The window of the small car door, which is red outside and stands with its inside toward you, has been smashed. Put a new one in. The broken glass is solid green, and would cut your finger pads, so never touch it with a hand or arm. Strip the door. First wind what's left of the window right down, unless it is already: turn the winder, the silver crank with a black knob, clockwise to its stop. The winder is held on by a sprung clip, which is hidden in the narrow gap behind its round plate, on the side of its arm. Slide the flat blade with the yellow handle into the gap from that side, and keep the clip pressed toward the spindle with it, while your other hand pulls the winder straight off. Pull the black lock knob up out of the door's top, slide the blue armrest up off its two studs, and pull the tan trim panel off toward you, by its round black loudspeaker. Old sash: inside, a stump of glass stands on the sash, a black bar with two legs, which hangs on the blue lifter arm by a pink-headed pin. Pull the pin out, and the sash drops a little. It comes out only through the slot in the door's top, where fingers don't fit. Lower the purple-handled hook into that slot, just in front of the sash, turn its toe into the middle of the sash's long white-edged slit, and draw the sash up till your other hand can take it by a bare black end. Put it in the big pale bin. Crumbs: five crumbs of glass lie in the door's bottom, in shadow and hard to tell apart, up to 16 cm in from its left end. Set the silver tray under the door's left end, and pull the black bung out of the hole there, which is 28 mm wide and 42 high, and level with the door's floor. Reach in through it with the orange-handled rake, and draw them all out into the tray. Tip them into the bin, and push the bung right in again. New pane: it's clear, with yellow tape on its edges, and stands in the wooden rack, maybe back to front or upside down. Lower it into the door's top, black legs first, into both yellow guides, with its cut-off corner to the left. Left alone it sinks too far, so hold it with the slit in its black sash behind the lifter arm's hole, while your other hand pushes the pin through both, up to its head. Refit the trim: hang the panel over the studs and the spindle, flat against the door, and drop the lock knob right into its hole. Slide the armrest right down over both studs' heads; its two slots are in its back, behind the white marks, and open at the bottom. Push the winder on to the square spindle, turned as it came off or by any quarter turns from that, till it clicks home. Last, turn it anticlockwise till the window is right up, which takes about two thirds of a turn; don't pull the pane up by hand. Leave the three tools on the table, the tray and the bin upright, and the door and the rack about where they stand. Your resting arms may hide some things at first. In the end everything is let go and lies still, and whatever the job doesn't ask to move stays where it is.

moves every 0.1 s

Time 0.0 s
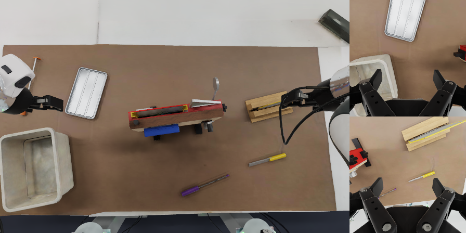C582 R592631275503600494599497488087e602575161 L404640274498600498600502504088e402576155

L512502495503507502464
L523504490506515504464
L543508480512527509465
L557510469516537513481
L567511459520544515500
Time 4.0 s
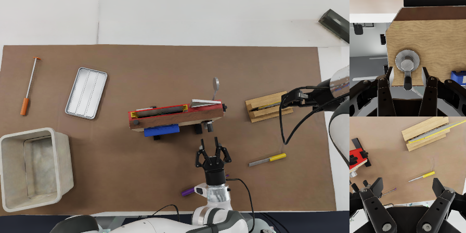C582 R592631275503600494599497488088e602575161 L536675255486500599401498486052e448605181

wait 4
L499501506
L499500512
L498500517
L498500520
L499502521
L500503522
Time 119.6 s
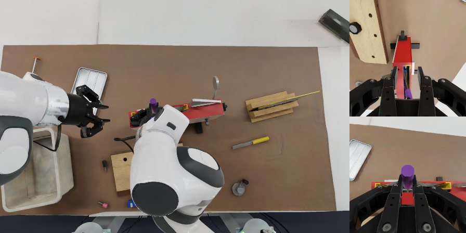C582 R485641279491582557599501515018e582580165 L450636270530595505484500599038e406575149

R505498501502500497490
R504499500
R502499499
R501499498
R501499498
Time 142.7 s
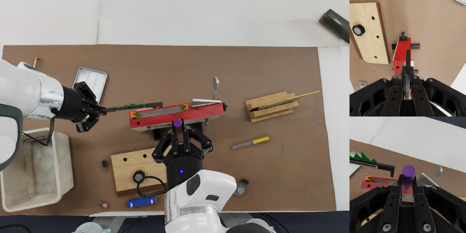C582 R503610263493563577596484523018e601572138 L449631272528596502487502599009e406576154

R575568465480489476490 L408498457504519500491
R500500500500500500490 L500500500500500500491
R500500500500500500490 L500500500500500500491
R492486501503500504490 L519503505499497501491
R495491501502500502490 L512504505
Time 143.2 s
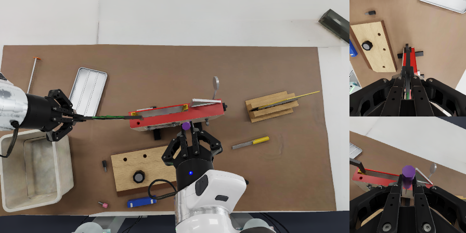C582 R509611261495566575594477526018e604572136 L434629266528596501498500600009e405574147

R497496501 L502502505499496501491
R498498500 L498501505500496501491
R498499500 L498500504500496501491
R498499500 L498500503500497501491
R498499501 L498501502
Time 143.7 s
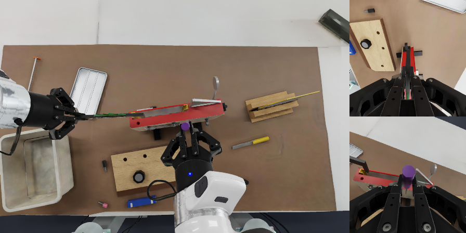C582 R508610261495565575594478526018e604572136 L435630267528596501495500600009e405574147

L498501501
R500499502 L498501501
L498501500
L498501500
L498501500
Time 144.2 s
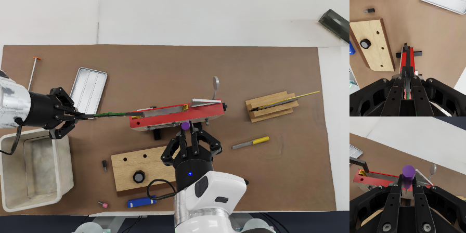C582 R508610261495565576594478525018e603572136 L435630268528596501494500600009e405575148

hold
hold
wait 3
R500497497 L490504495499507500491
R501493494 L478508491498514501491
R503490491 L459514483496527501491
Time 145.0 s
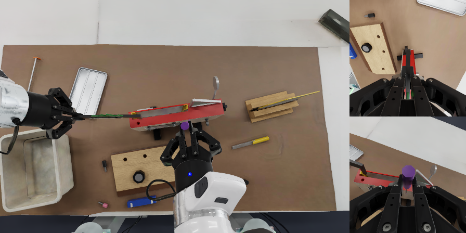C582 R508610261494565576594478526018e603572136 L433630267527596500498500600009e404575148

R506488487 L445519476493536501491
R516491479 L435523471492544501491
R527494471 L430524470491547501491
R538497462 L428524469491549501491
R545501455 L428523468491550501491
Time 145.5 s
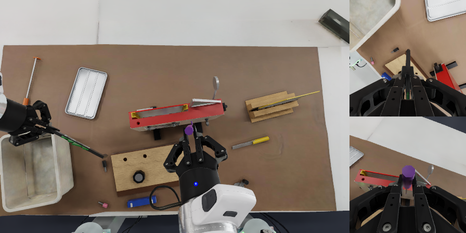C582 R511606257494563577594478525018e607573131 L406641257515597479551511585009e401575152

R546503455 L429522467492551502491
R543505458497500499490 L429521466492551502491
R533506468496499500490 L430523464493551503491
R523507476496499500490 L430524461493550503491
R514507483496498500490 L433525461494548503491
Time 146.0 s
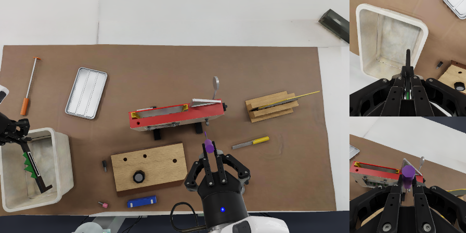C582 R521605249495562578595478523018e615575121 L377650249490594467590522537009e400575153

R509507487496498499490 L436524460496546503491
R507506489496498499490 L447519462497539502491
R506505489496498500490 L458515464498533502491
R506503490497498500490 L475509470499521500491
R506501491 L488505476499513499491
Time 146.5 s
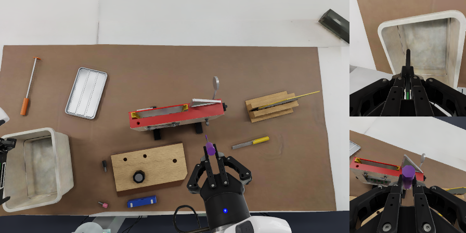C582 R522607247494564576594479525018e616575120 L360656242474592471596527498009e400574145

R505500494 L496502482499507499491
R503500497 L498501486499505499491
L498501488499504499491
L498502488499504499491
R498500502 L498501489
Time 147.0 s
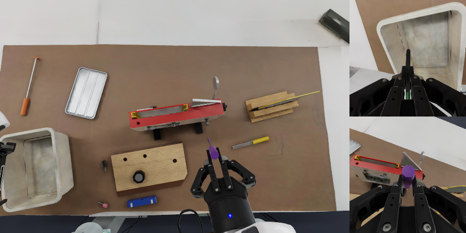C582 R524607245494565576594479526018e618576118 L359656239473592471596526494009e400574143

R498500502 L498500491
R498500502 L499499494
R498500502 L501499498
R498500502
R498500502 L501500502
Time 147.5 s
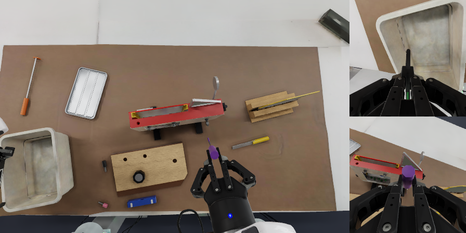C582 R524607245494565576594479526018e618576119 L359656237473592472596526492009e401574140

R498500502 L500501503
R498500502 L499501502
R498500502 L499501502
R498500502 L499501502
R498500502 L500501502
R498500502 L500501502
R498499502 L500501502
R498498502 L500501502
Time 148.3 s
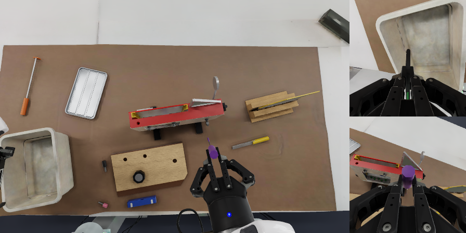C582 R523607245494565576594479526018e618576119 L359656237473592472596526492009e401574140

R499498501 L500501502
L500500502
L500499502
L500498502
L500498502
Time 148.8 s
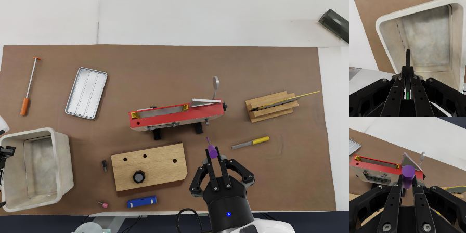C582 R523607246494565576594479526018e618576119 L359657237473592472596526492009e401574140

hold
hold
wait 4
R509510499 L500510499
R518521497 L500521499
R533539494 L500533499
